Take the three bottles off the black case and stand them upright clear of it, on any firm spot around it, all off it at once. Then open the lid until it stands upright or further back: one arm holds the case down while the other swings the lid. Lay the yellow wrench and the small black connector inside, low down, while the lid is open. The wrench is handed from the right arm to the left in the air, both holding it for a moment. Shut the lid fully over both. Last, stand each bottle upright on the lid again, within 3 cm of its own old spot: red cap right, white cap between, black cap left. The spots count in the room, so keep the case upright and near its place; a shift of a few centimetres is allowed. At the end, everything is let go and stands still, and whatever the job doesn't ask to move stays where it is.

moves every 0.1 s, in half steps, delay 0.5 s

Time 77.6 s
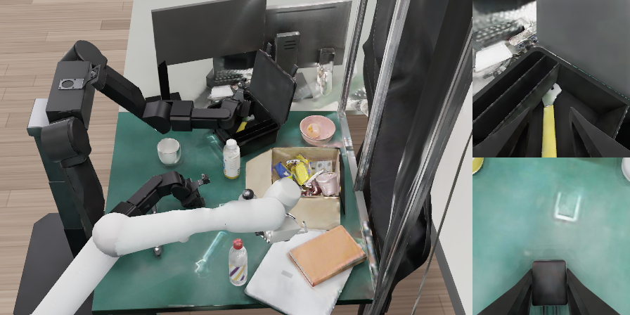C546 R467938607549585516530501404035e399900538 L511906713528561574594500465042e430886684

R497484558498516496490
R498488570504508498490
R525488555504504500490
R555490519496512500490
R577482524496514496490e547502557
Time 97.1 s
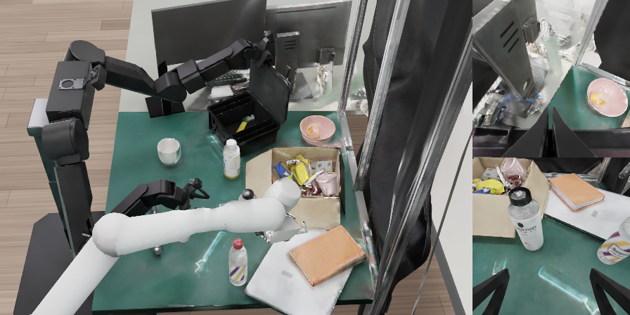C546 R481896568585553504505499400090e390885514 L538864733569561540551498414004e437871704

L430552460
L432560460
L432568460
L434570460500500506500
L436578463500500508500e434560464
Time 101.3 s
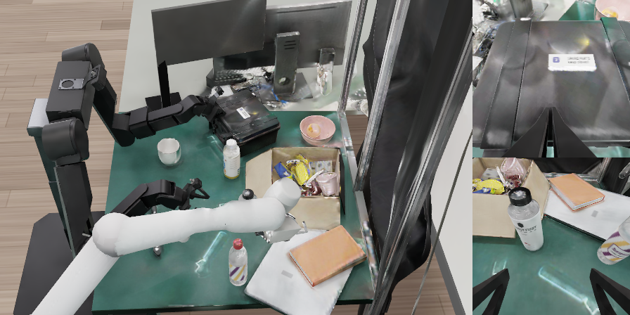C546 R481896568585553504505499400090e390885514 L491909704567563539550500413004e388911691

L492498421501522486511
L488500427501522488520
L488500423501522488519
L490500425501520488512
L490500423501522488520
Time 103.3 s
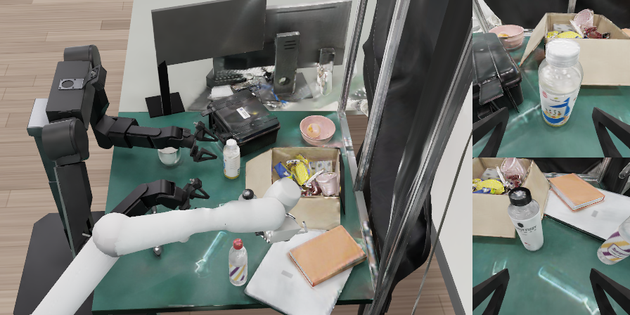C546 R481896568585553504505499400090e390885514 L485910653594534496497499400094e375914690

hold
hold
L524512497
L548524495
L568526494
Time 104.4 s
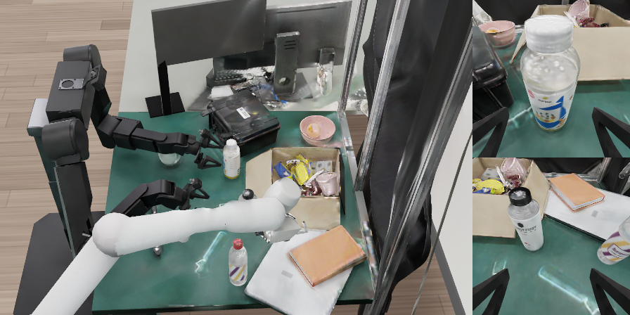C546 R481896568585553504505499400090e390885514 L493917650594534494493501400094e381913690

L512480499498500496460
L514478503498500496460
L512480499500500496466
L512480499500500496466
L512480499498500496467
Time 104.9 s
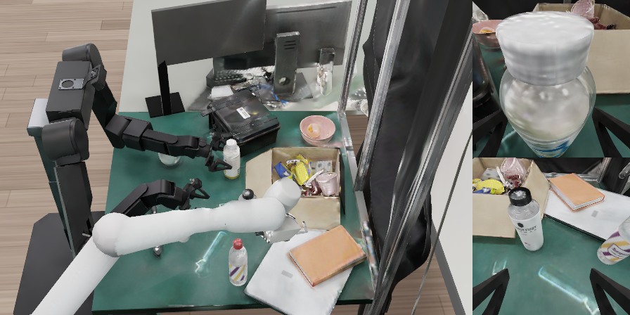C546 R481896568585553504505499400090e390885514 L500920649593535494493500400081e389911689

L510450499e521492511
L510420499e529488516
L510384501500500492490
L512354501499496486490
L520332503497492482490
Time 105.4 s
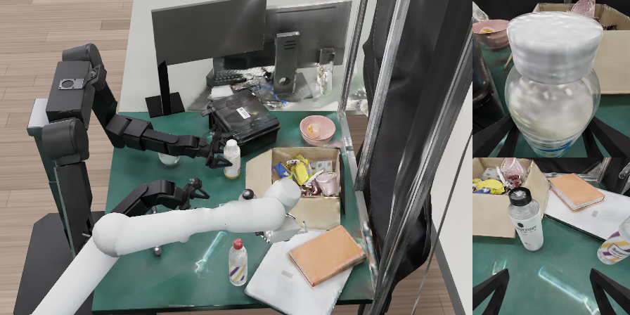C546 R481896568585553504505499400090e390885514 L500919649593535494494500400063e390911689

L518332505497490484490
L522348529497490486490
L526364547493490488490
L526400571495488488490
L524432579497490488490
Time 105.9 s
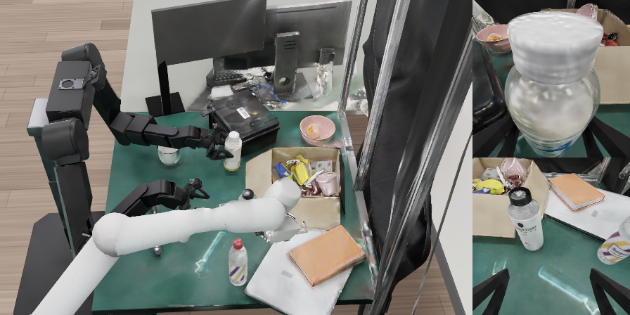C546 R481896568585553504505499400090e390885514 L502903652592540499498502400063e397908691

L520460583500492494490
L513468559500494494490
L515462557500494492490
L519466561498494494490
L522466583500490494490
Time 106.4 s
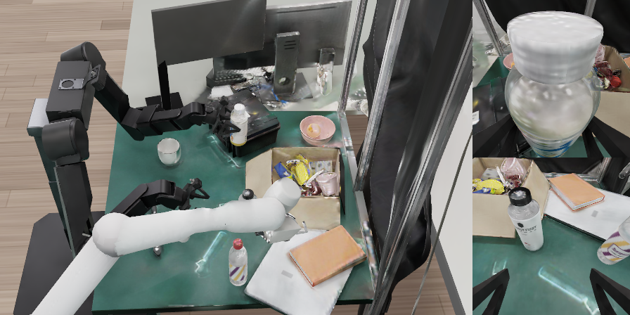C546 R481896568585553504505499400090e390885514 L508881662593537505506500400063e407903694

L518468571500490494490
L517468563500492494490
L519470561500494494490
L524466583502490494490
L518468571500492494490
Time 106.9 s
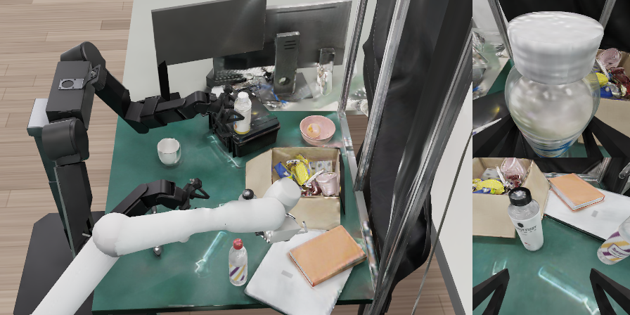C546 R481896568585553504505499400090e390885514 L512878677593537509510500400063e408900702

L517468565500492494490
L519470563500494496490
L522466581500492496490
L516466573502490494490
L514478569500490494490
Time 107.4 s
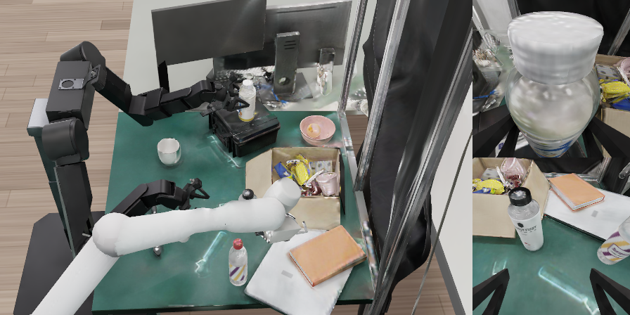C546 R481896568585553504505499400090e390885514 L516875692592536514515500401063e409896709

L519492565500494494490
L516494569500492496490
L507508554500492498490
L505516524500496494490
L502528504
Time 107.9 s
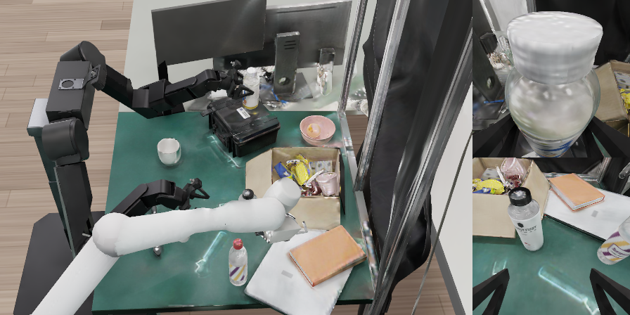C546 R481896568585553504505499400090e390885514 L519873704592536517518500402063e410893715

L496530502
L492534500
L494528498
L494522496
L496514494
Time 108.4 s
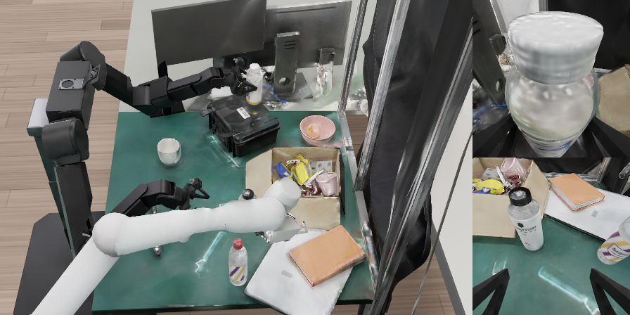C546 R481896568585553504505499400090e390885514 L523876713592533520521500402063e409892718

L496514492
L496516492
L494520492
L494522492
L495518490
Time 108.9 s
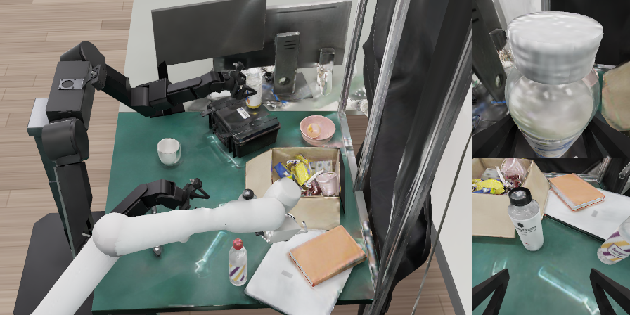C546 R481896568585553504505499400090e390885514 L522883714591534521522501402063e407893718

L497510490
L496504492
L496502492
L496502492
L496502492
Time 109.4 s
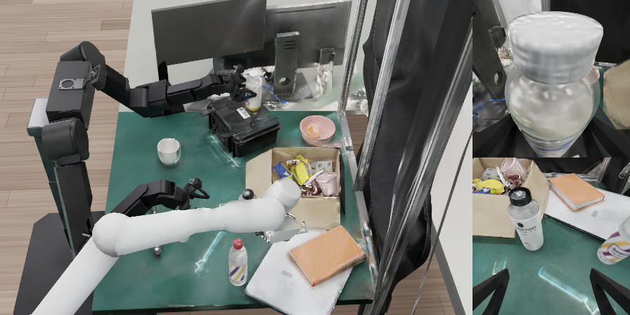C546 R481896568585553504505499400090e390885514 L522886714591535521522501402063e407894718

L496500494
L498496498
L498492502
L498492500
L500494498
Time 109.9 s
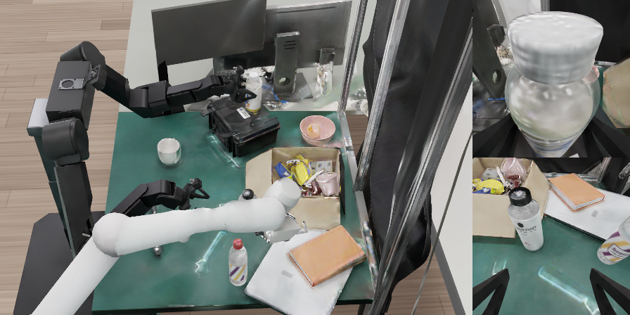C546 R481896568585553504505499400090e390885514 L522887713591535521522501402063e406894717

L500496498
hold
hold
hold
hold
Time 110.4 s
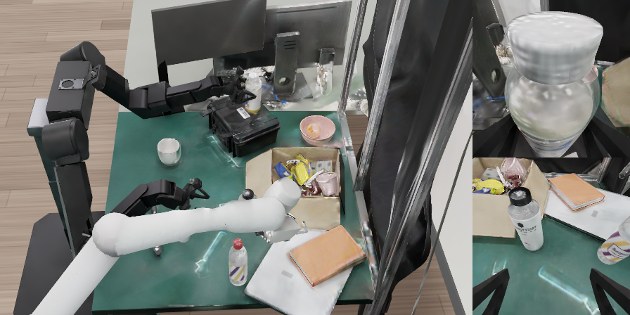C546 R481896568585553504505499400090e390885514 L522887713592534521522500402063e406895717

hold
R500500496500502500500 L500500500500500500529
R503500490500504498500 L500500500500500500529
R505502484500508498500 L500500500500500500525
R505506480500510498500 L500514502500500504507
R507504476498510496500 L474506497
R510508470498512496500 L446494491
R510508470498514496500 L427482480
R509508472500514496500 L423488478502504500500
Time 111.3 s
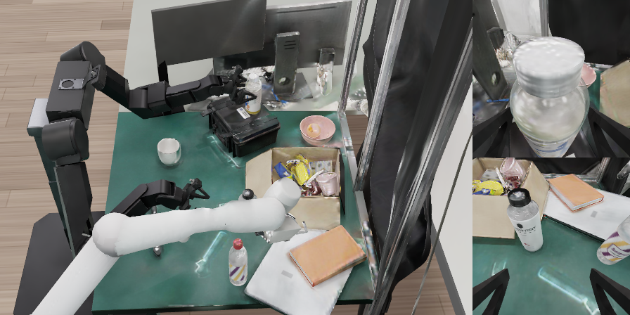C546 R481896568585553503503500400090e389885514 L522885713592532520521500402089e405895717

R507508484502508498500 L439490483
R505510484500508500500 L462500470504510500500
R507508480500510498500 L477512449504516500500
R509508480500510496500 L481524435502520502500
R507510482500510498500 L486534425502522504500
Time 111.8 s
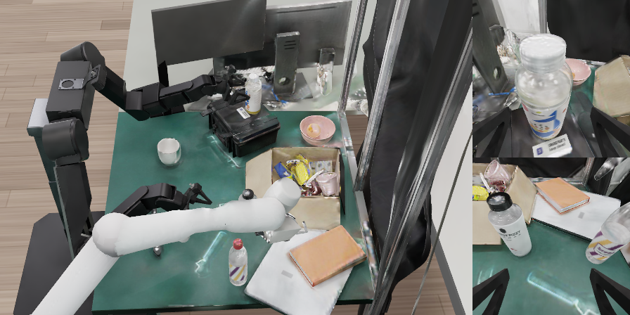C546 R482897561587549494494498400090e388886514 L511882707592534518520498402090e401898717

R505510480500510498500 L492534423502524504500
R507508480500510498500 L494536416500526504500
R505508486500508500500 L493532448500514504500
R505506488500508498500 L493536450500514506500
R507504486500508496500 L495538436500520506500
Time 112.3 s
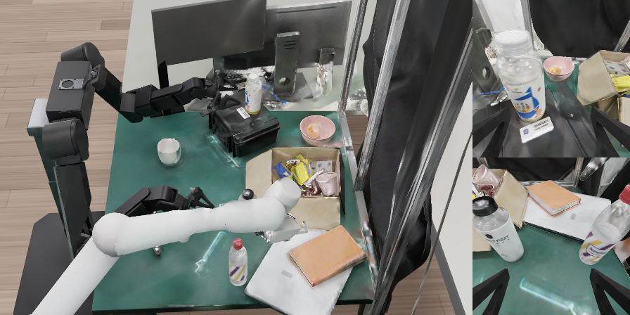C546 R484898557587547489488498401090e388887514 L506882697594532508509500400090e396900716

R507508482502510496500 L496544418500524506500
R505508486502508500500 L497536448500514506500
R505508488500506500500 L497540450502514508500
R507506484500508498500 L499540440502520506500
R507506480500510496500 L498544422502524506500
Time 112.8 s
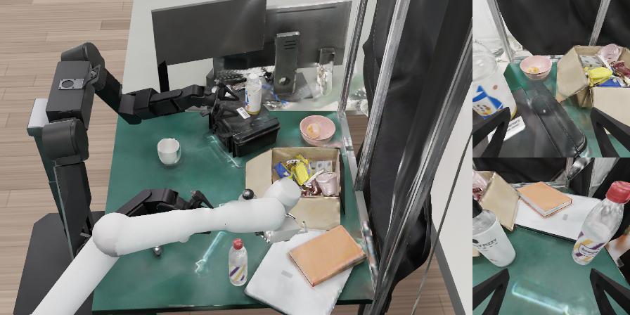C546 R485898554588545483483498402090e387887515 L506884682595531492492500400090e396901714

R507506488500508498500 L501536452502514506500e503506480
R505508488500508498500 L503530452500514504500e507506480
R507506484500508498500 L503530442500516504500
R507508480500510498500 L504538430502520506500
R505504486500508498500 L505526448500514504500
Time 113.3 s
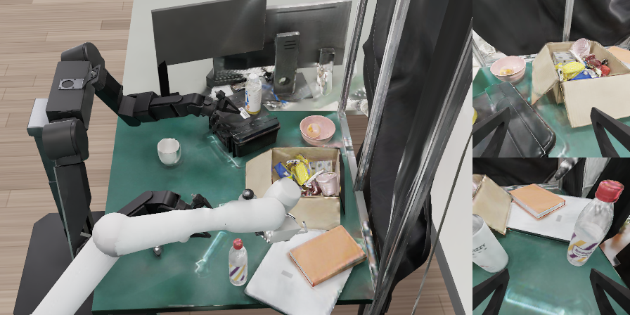C546 R486899550587543478477498403090e387888516 L505889666592532477475500403090e397902712

R505506488500506498505 L507520452500514502500
R507504486500508496505 L505524440502520502500
R507508480500510498500 L504532424504524504500
R505508488502506500500 L505524450502514504500
R505504486500508498500 L504524454502512504500
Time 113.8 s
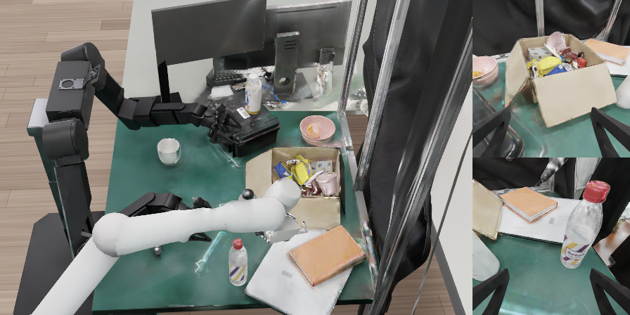C546 R486900547587542473472498404090e387889517 L505893653588532464462500407090e399903708

R507504482500510496500 L505528442502518502500
R509508482500510496500 L504530422502524504500
R507506488502506498500 L505524450502514506500
R505504488502506498500 L506524454502512504505
R507502484500508498500 L503528442502518502505
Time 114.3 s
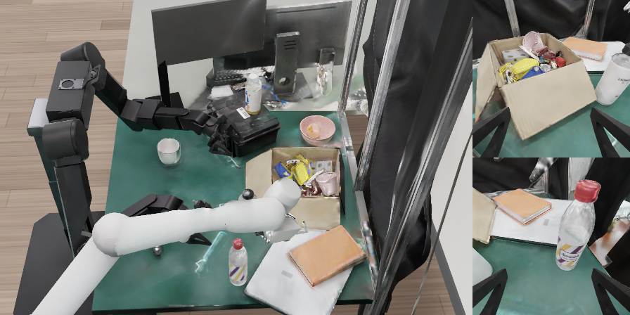C546 R487900544586540469467498406094e387890518 L505896640582532452449501414090e404901705

R507508482500510498500 L502534422502522504500
R507506488502508498500e499514516 L503524450502514504500
R507504488502508498500e499514516 L504526456504514504500
R509502484500508496500 L505530446502518502500
R509504482500508496500 L507532434504520504500
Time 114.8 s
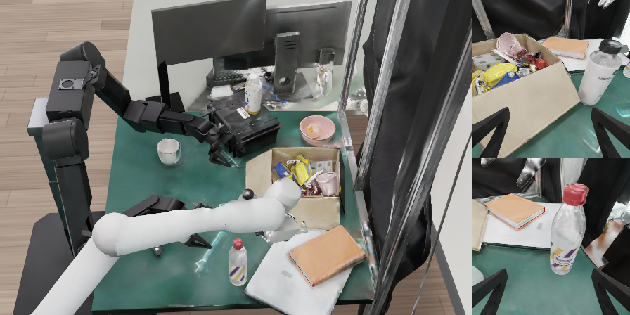C546 R488901540585538464462498408094e387891519 L505900626573532440436501423093e409900701

R507504486500506498500 L503526450504514504500
R504504492500506498500 L504524466504510504500
R504502492500506498500 L503526472504510504500
R506502494 L504524468502510504500
R506502492502506498500 L504516468502508502500
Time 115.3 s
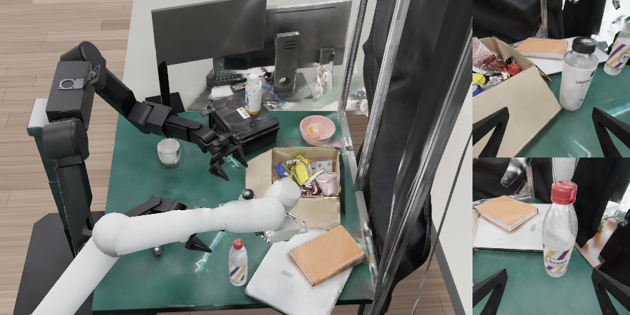C546 R489902537584536459457499410094e387893521 L505904610562532428424500435093e416897696

R506500492 L503518478504506502500
R506500496 L501518482504506502500
R508496496 L503516486504504502500
R506498496 L503516484504504502500
R506496494500504498500 L501514484502506500500
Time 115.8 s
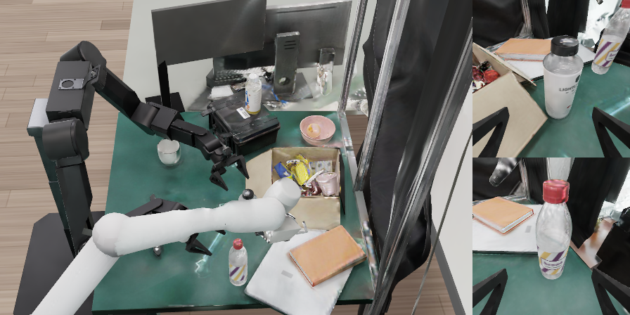C546 R489903535583536457454499411094e386893521 L506906602556532424419500441093e421894691

R506496494 L501514484504506500500
R508498498 L502516494506502502500
R508496500 L502512498
R508494500 L502508498
R508494502 L502508500
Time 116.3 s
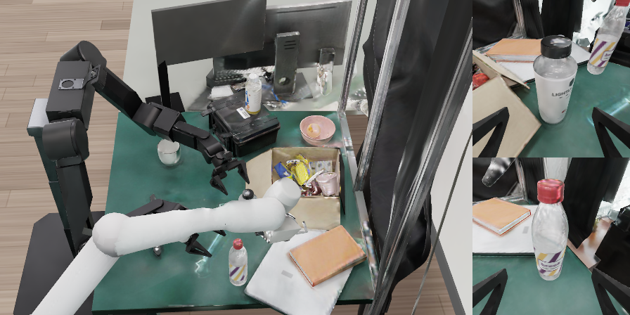C546 R489903534582535455453499412094e386894522 L505907598553531421417500445093e423892689

R508494500 L502508500
R506496500 L502506500
L502506500
hold
hold
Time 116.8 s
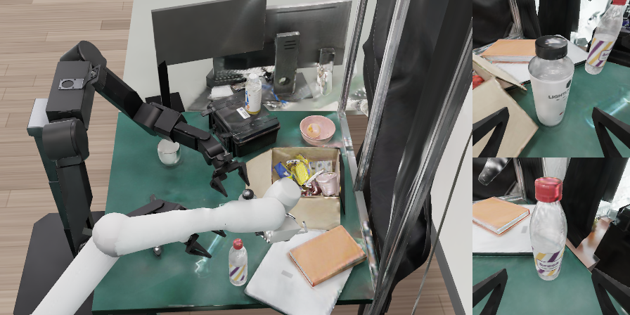C546 R490904533582535455452499412094e387894522 L506908597552532421416500445093e424892688

hold
hold
hold
R525508487 L513508477
R550518473 L526518453
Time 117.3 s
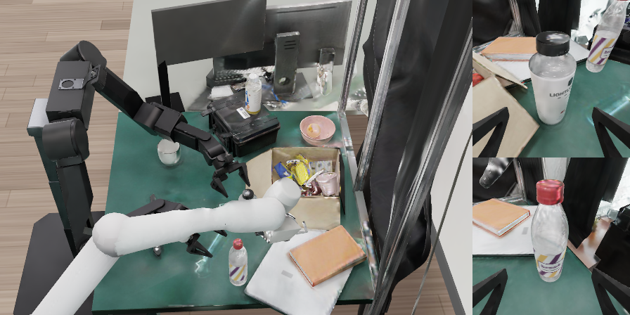C546 R490903534582535455452499412094e388894523 L506909597552534421416500445093e425891686

R537518474 L518516459
R536522472 L520522463
R547530474 L530532464
R535522476 L525530479
R529518476 L518520471
R535524478 L521524473e532456462
R525520481 L519522481e530460470
